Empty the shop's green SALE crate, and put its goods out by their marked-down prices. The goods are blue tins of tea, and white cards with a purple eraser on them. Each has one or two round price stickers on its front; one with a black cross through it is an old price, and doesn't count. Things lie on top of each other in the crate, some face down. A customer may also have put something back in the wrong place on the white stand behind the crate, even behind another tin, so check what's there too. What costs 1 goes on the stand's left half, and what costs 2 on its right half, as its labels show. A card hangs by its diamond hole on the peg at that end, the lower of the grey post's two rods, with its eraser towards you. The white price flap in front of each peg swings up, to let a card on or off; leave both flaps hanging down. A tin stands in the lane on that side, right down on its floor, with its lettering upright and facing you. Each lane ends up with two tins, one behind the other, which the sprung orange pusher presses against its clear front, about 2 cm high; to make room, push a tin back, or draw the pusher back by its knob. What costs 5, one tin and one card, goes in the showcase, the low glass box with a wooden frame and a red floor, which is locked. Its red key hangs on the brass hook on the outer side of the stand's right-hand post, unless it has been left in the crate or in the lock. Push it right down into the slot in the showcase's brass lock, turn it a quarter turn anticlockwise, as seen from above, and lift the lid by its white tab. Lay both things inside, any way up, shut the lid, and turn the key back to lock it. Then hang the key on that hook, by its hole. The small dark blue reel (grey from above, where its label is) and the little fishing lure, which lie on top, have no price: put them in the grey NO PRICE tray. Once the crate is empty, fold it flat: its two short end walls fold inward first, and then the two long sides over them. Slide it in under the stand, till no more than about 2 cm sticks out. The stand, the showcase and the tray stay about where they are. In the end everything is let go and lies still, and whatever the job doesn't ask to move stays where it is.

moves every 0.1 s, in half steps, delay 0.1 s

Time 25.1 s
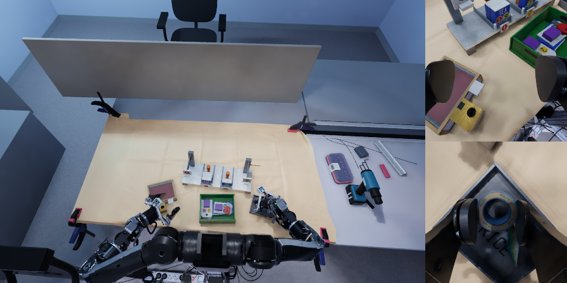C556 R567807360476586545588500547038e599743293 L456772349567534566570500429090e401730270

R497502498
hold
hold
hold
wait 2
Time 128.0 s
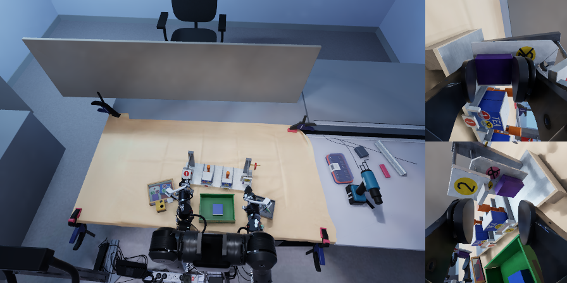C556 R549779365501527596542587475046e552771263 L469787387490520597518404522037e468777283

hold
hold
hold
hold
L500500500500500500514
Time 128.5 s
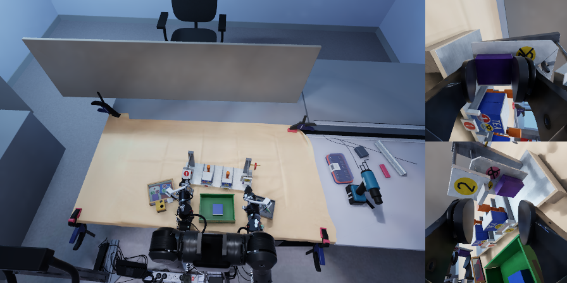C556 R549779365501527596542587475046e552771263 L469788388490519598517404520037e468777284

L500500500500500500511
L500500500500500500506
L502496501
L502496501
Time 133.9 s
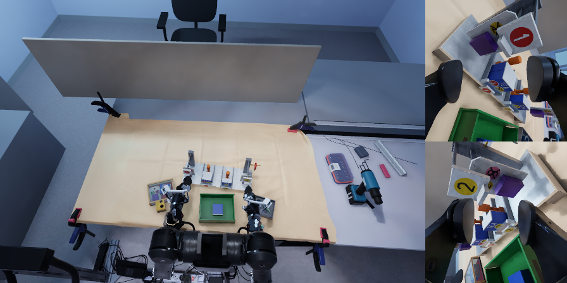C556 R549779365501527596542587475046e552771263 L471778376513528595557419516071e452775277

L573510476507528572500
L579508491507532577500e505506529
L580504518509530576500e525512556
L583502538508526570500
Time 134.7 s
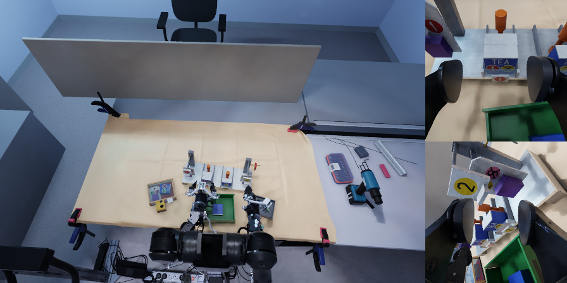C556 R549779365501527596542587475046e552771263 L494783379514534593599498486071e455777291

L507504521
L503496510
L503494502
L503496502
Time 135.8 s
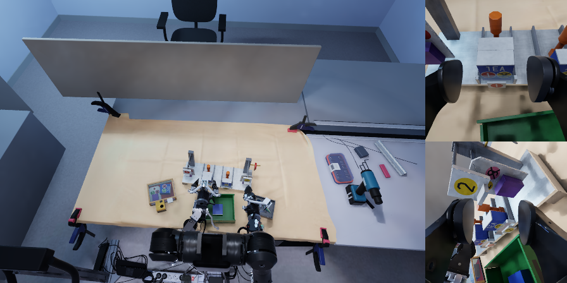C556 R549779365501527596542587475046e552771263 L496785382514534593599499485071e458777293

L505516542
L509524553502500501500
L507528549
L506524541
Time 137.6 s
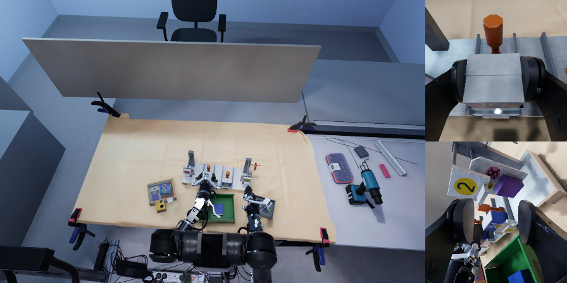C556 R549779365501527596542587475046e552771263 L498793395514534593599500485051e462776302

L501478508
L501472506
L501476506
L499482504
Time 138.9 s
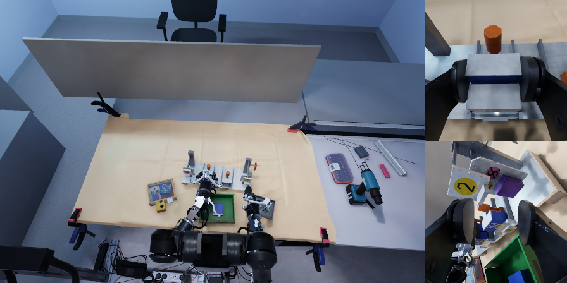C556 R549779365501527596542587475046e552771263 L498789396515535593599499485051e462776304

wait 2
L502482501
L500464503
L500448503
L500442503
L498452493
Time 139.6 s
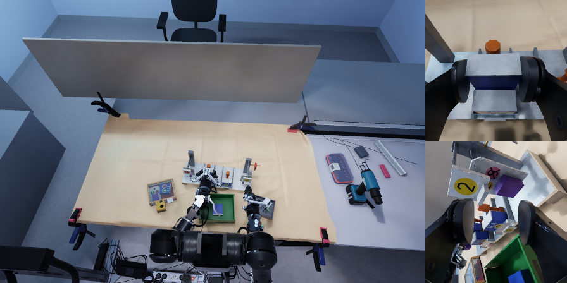C556 R549779365501527596542587475046e552771263 L499782396515536592599499485051e462775305

L497462485
L494488462497500500500
L492502445
L491506447
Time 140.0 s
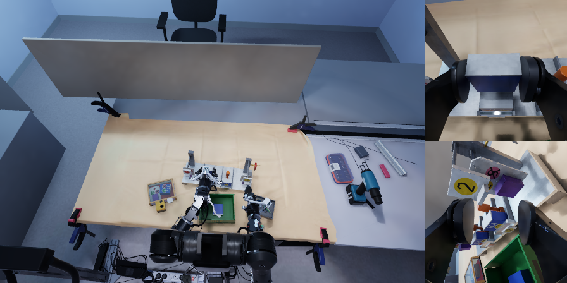C556 R549779365501527596542587475046e552771263 L498773392515532594599499485051e461775306

L492506453493502499500
L494506472
L497510488
L499514492
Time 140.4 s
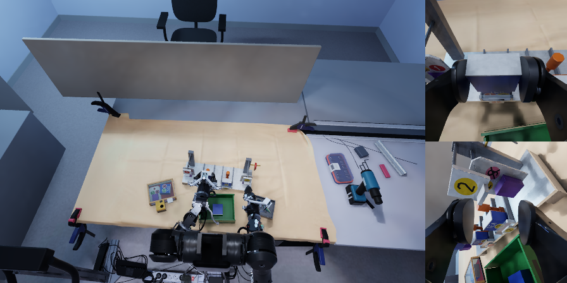C556 R549779365501527596542587475046e552771263 L497772386516533593599499484051e459776301

L501514493
L499514494
L499512494
L501510496
L500508497
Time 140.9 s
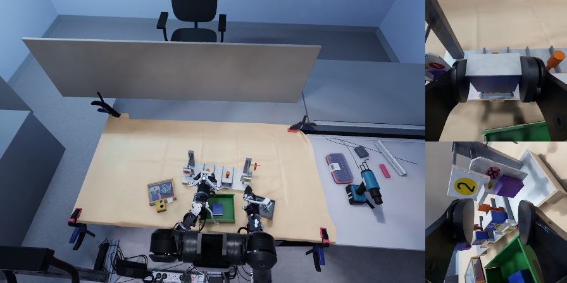C556 R549779365501527596542587475046e552771263 L497773385515534593599499484051e459776301

L501504498
hold
hold
hold
R497500498502492494525 L503500492500508500490
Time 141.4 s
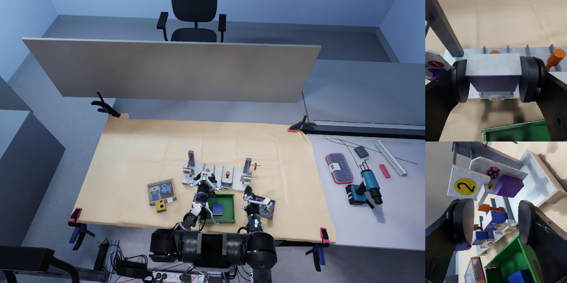C556 R549779365501527596542587475046e552771263 L497774385515534593599499484051e458776300

R492502494503484490525 L508500486500516500490
R484506488506464477514 L512496472502536501490
R478512480507450465500 L518494458502552501490
R477518474509440453500 L512496446503564502490
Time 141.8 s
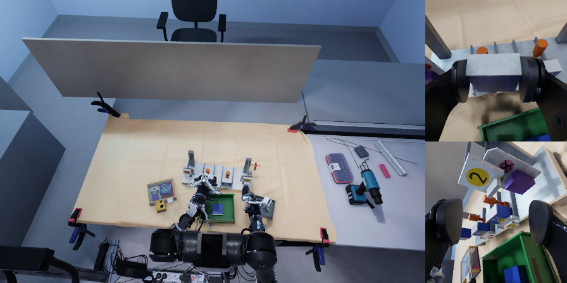C556 R546777365487521597553584489070e559769262 L501773381534535588594497465051e452775299

R474518472510432449500 L512498440503570502490
R474518472510430449500e588464521 L509506441503572505490
R474516474511432448500e577466535 L511512442503574505490
R475510480514432450500 L511522445505574504490
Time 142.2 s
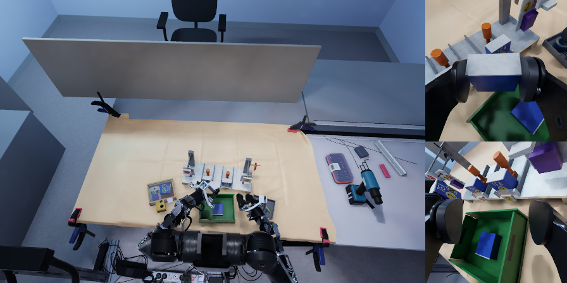C556 R539781358450524583574561527070e576762264 L507774367574533558562497422051e435770300

R475508480514430450500 L511528445505574504490
R478508483516432448500 L514534447502572504490
R477506481517430450500 L516532451502568501490
R475504483517430452500 L513524467503552500490
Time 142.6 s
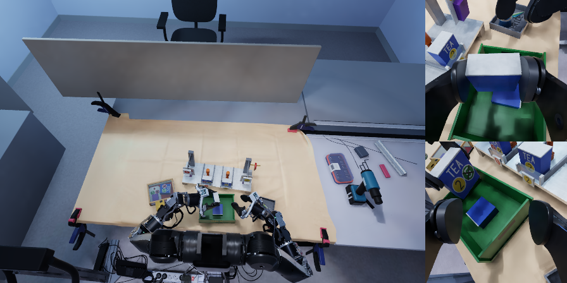C556 R533783353425539554566531569070e587756275 L511780353593534511512499401051e427764307

R477504484517432452500 L513518480503536500490e500478554
R479502488518438455500e531462589 L512516492501520498490e498480542
R479500491517442460500e526458590 L502522501502510501490
R490496497514458470500 L497514508
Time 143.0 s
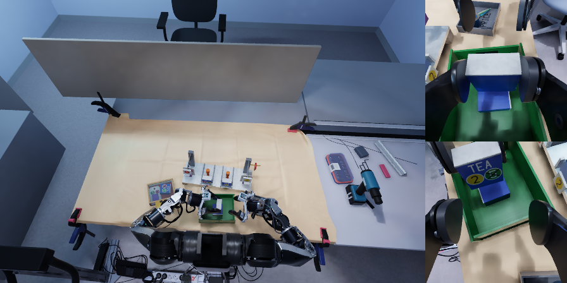C556 R528786348423560521533508594070e592752289 L513785348594533489489499401051e428761315

R493492505509474482500
R498496503505488491500 L501496498e489484514
R500496503504496495500 L501496498e489484514
L498496503
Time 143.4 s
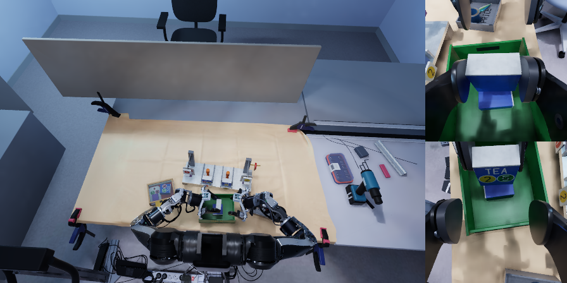C556 R526785348427567512517501599070e594748298 L513787348593534488488499401051e427760316

L499496504
R504500501
R504500501
hold
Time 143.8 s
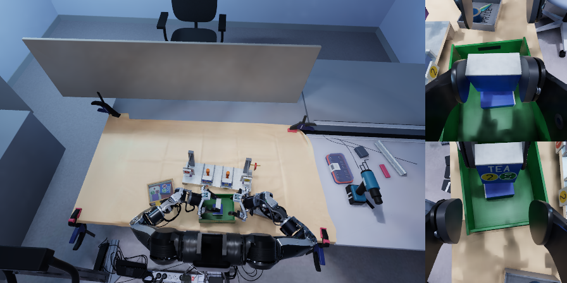C556 R526785347427567512517500599070e594748298 L513787349593534489488499401051e427759317

hold
hold
hold
L501506498
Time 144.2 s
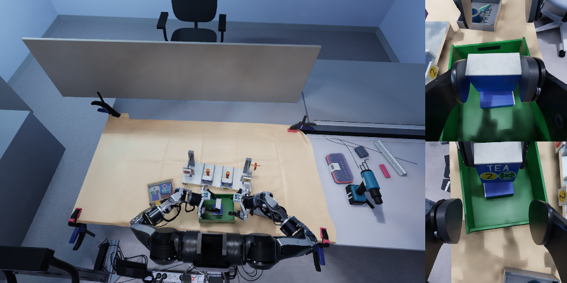C556 R526785348427568512517500599070e594748298 L513787349593534488488499401051e427759317

L504512498
L504524498
L505534497e500494513
L508534493e499490517
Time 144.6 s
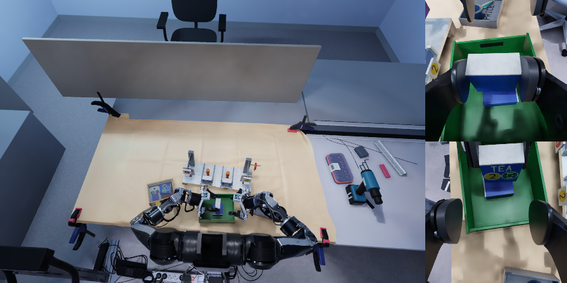C556 R526785348427568512517500599070e594748298 L513790350594533490489500401051e427759317

L502530497
L499516507
L502510504501498498490
L504504498e496488515
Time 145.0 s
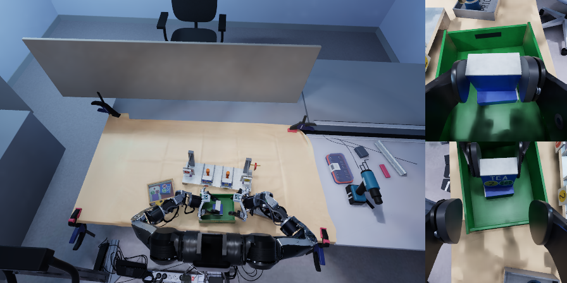C556 R526785348427568512517500599070e594748298 L513795349594534489489499401051e427758319

L504502495e496488515
L498504496
L496504502
hold
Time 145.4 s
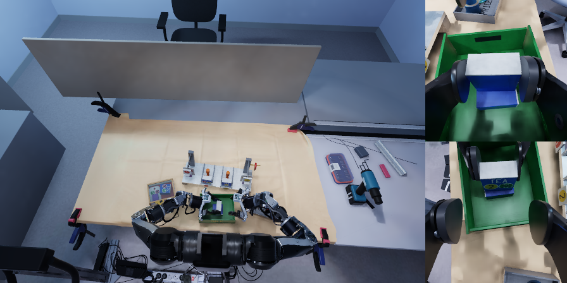C556 R526785348427568512517500599070e594748298 L514795349594532490489500401051e427757320

hold
L501500498499500502520
L500500500500500500520
L500500500500500500512
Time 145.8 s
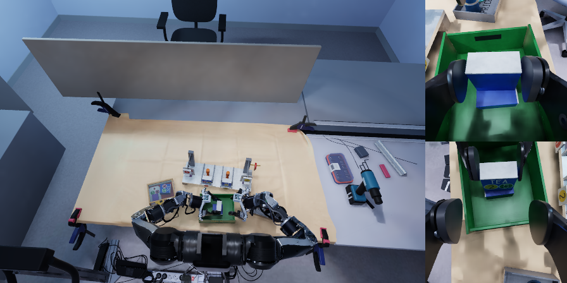C556 R526785348427568512517500599070e594748298 L514795349594533490489499401063e427757320

hold
hold
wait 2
R485508503 L489492501
R470516509 L478484503
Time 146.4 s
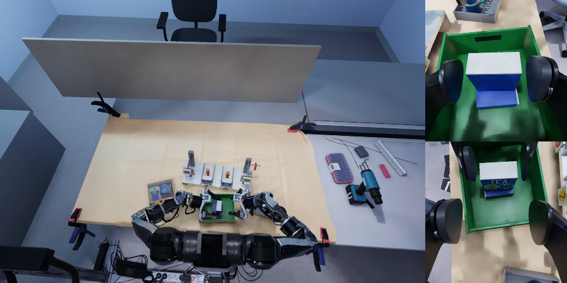C556 R526785348428568512517500599070e594748298 L514794349594533490489499401069e426757320

R458520508 L454468507
R458524508e485506529 L434458509
R475516503e500488528 L416458512501484506500
R492502501 L406464512500468510500e420434459
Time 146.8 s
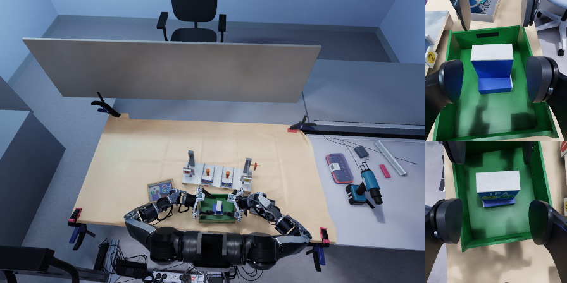C556 R520790348428568512516500599070e591750301 L505788349594533490490499400069e419751318

R501498506 L386466509498454516500e410416436
R502498504 L366472501494448521500
Re512478517 L358468499494444521500
Re515472520 L356470495493444522500
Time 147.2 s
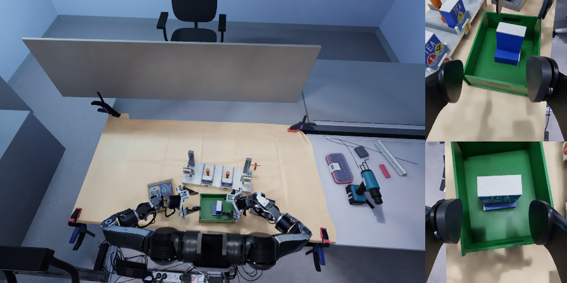C556 R519790348428568512516500599070e591749303 L484780352590539520523498403069e404736307

R505500504 L377474494492452519500
R502498504 L398478493495462516500
L433486495497476510500
R497502498e510478516 L459492493497486508500
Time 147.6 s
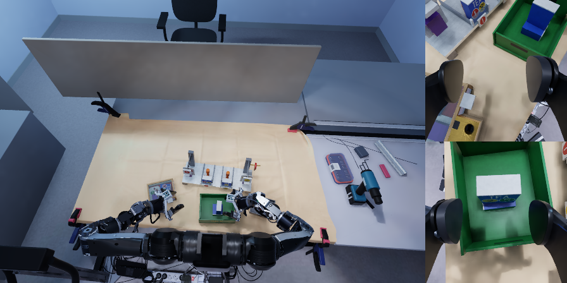C556 R519790349428569512516500599070e593746305 L463774352575550544552499414069e396718295

Re511474519 L477496497498490503500
R504500501 L485498496499492502500
L484498498499492502500
L485498496496494502500
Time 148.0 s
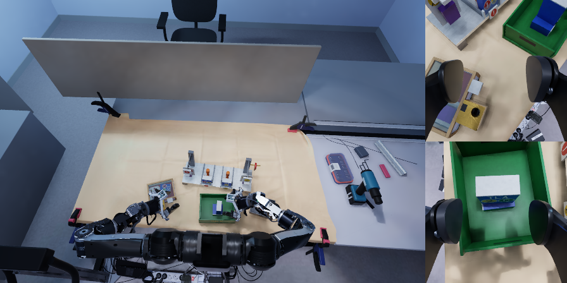C556 R519789349428568512516499599070e594743307 L458773352570552549558500418069e395712293

L480496497498492503500
Re506482515 L476494498498490503500
Re504482514 L484498498499492502500
L494500498
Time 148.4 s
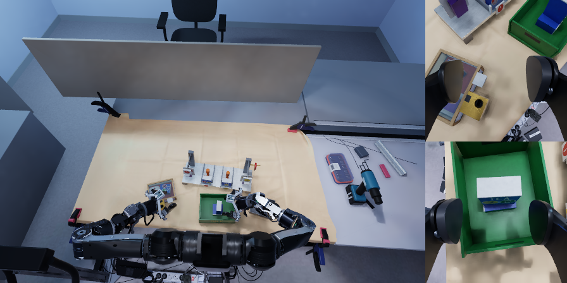C556 R519790349428568512516500599070e594742308 L454772352566553553562500422069e395709291

L501502496
hold
hold
hold
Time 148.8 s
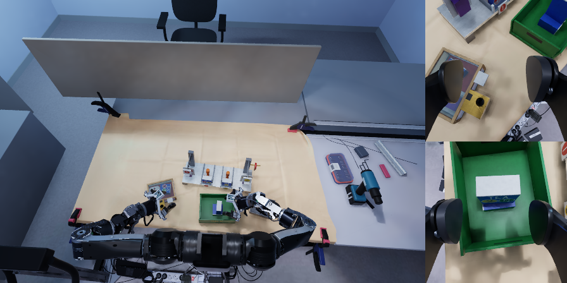C556 R519790349428568512516499599070e595741308 L454772352566553554563500422069e395709291

hold
hold
hold
hold
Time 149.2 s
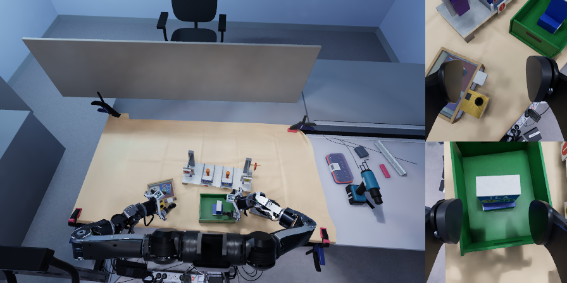C556 R519790349428568512516499599070e595741309 L454772352566553553563500422069e395709291

R492506501499498502500
R486512502
R473524502
R460530502
R462530500
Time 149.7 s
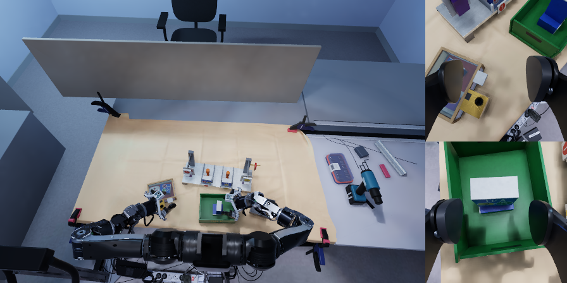C556 R517792351428568513516499599070e593743310 L454772352566553553563500422069e395709291

R467528497
R478520498
R485514496
R491508495
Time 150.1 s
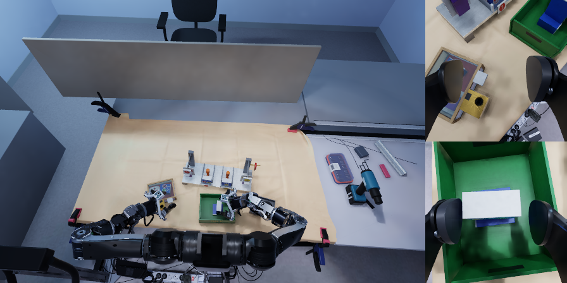C556 R513797352428568512516499599070e589747312 L454772352566553553563500422069e395709291

R495506493
R497504495
R495504493
R495504493
R495502493
R498502496
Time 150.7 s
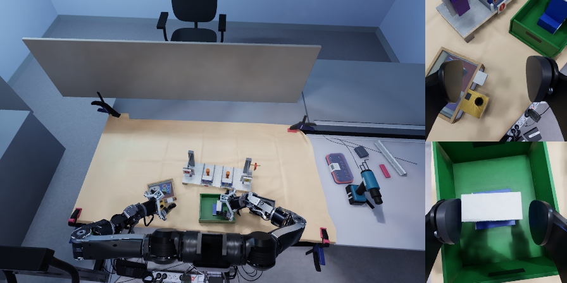C556 R512797351428568512516500599070e588747312 L454772352566553553563500422069e395709291

hold
hold
hold
R498500499500500500471
R500500500500500500471
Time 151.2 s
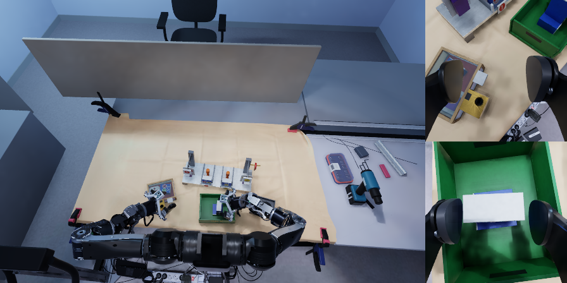C556 R512797351427568512516500599065e588748312 L454772352566553553563500422069e395709291

R500500500500500500483
R500500500501500498491
R500500500500500500491
R499500502500500500491
R502484501
R500468500
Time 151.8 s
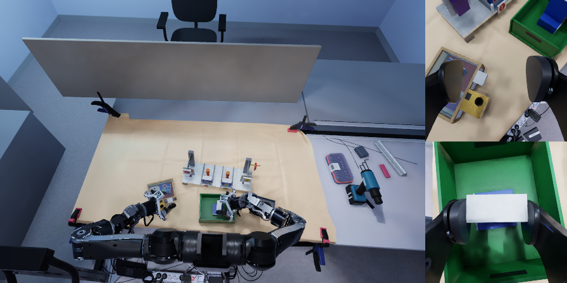C556 R512797351428568511516500599052e588747312 L454772352566553553563500422069e395709291

R502444504500506500490
R504426514503514500490
R510444526504532501490
R515472532504548501490
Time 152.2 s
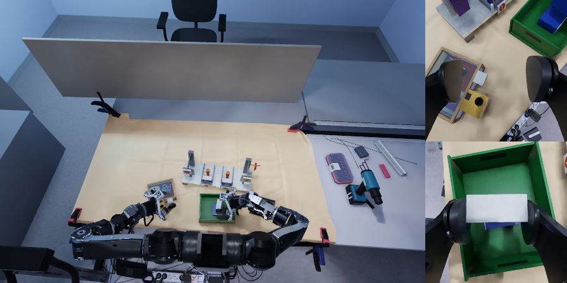C556 R512788351429568516524501597052e590745312 L454772352566553553563500422069e395709291

R519492533501562498490
R518500529497570500490
R515500530499574502490
R509500527499574504490
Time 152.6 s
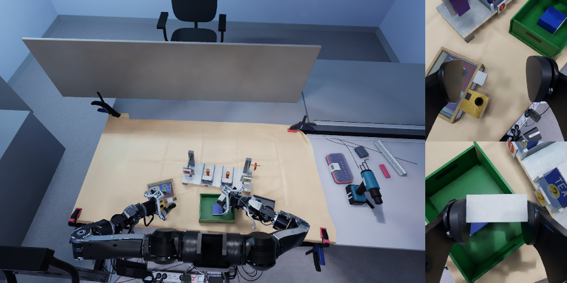C556 R517786359447569549567499574052e589748308 L454772352566553553563500422069e395709291

R504500527499572504490
R505498529499570504490e422568492
R501496531501568506490e380594461
R499500530501572508490
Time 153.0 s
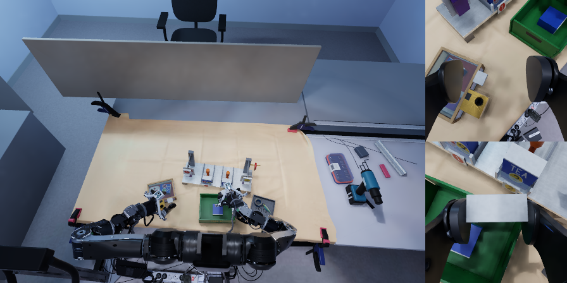C556 R522786366481568571595496530052e577759307 L454772352566553553563500422069e395709291

R495508516497560510490
R490508513495546509490
R497502523498526506490e415522488
R495502529498510506490e444510499
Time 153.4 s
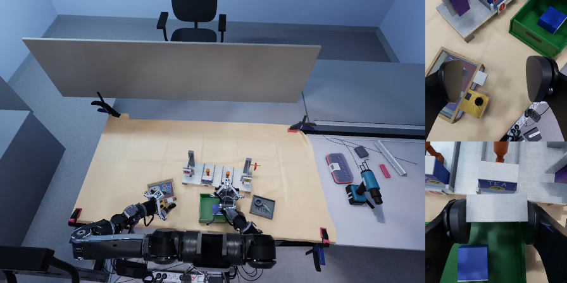C556 R523786371507567574600499492052e555771300 L454772352566553553563500422069e395709291

R499500520
R498498509
R499496504
R500496503
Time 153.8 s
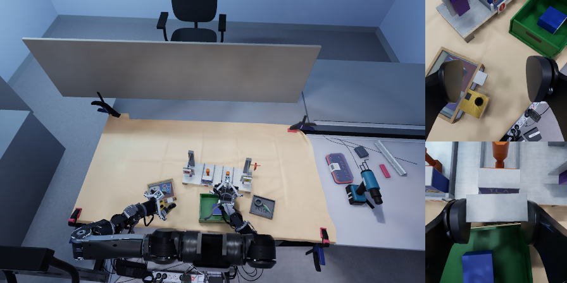C556 R523787373508569572599500488052e549773300 L454772352566553553563500422069e395709291

R502496504
R502496504
R500498503
hold
hold
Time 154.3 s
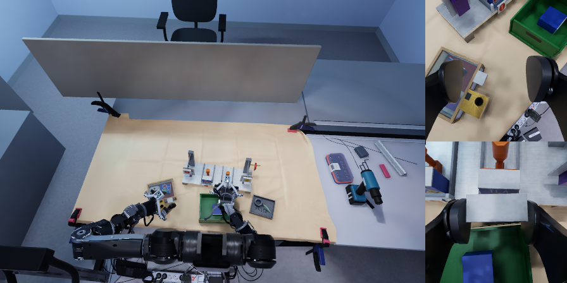C556 R523787374508568572599500488052e549773300 L454772352566553553563500422069e395709291

hold
R503492512500502500490
R505486522
R507488533500504500490e468498515
R506494538e462498513
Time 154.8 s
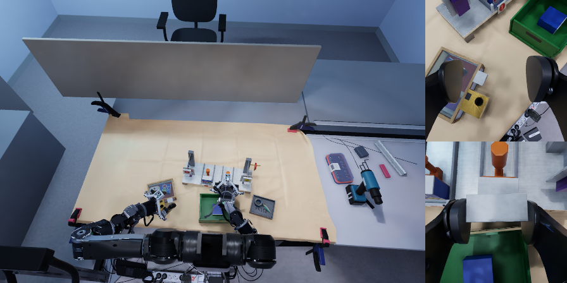C556 R523786376509568572599500488052e548772302 L454772352566553553563500422069e395709291

R501504534
R503504535500502503490
R505508529500504500490
R504510521
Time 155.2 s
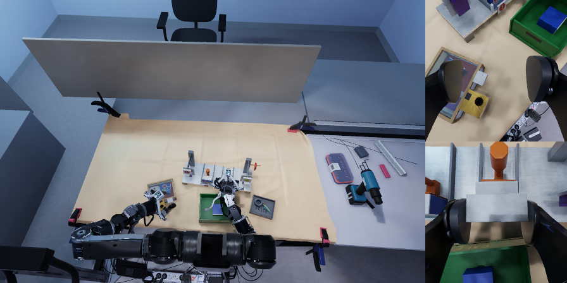C556 R524787382509570571599501486052e543772305 L454772352566553553563500422069e395709291

R501514511503504500490
R503516505503506500490e483502492
R502510501e485502493
R501506498
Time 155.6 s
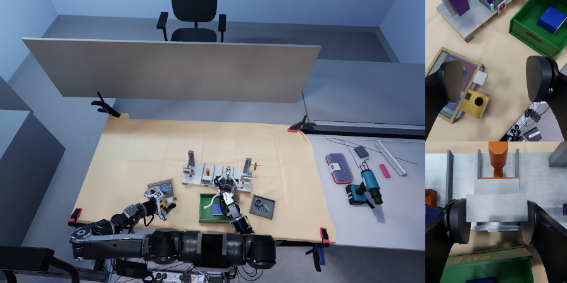C556 R524789385511569572599501484052e542772305 L454772352566553553563500422069e395709291

hold
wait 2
R503502500
R504504498
R504506495
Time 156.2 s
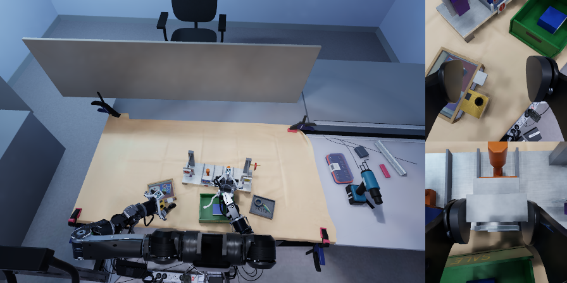C556 R524790385512569572599501483052e541772305 L454772352566553553563500422069e395709291

R504508495
R502510497
R502514497
R502520497
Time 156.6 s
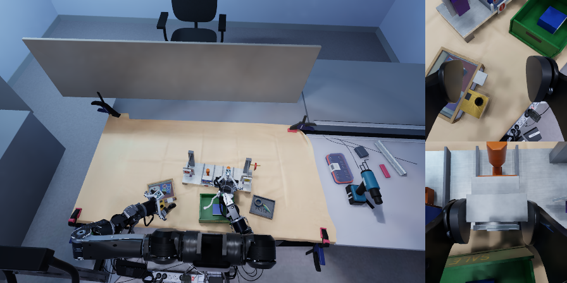C556 R524791384512568572599501483052e541772304 L454772352566553553563500422069e395709291

R501524496
R501526493
R501526493
R501516496
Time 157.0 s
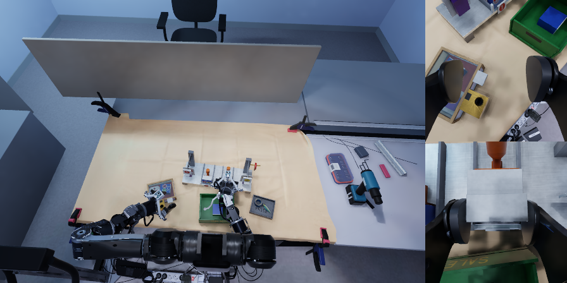C556 R524795384512568572599501483052e541773302 L454772352566553553563500422069e395709291

R502508497
R502508497
R502508497
R502506497
R502506497
R501506496
R501506496
R500506497
R500504497
R500504497
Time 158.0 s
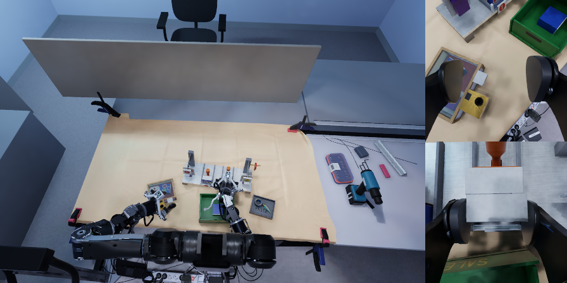C556 R525795384512567573599501483052e541773301 L454772352566553553563500422069e395709291

R500504497
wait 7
R500502497497502500515
R500502497497502500515
R500500500500500500510
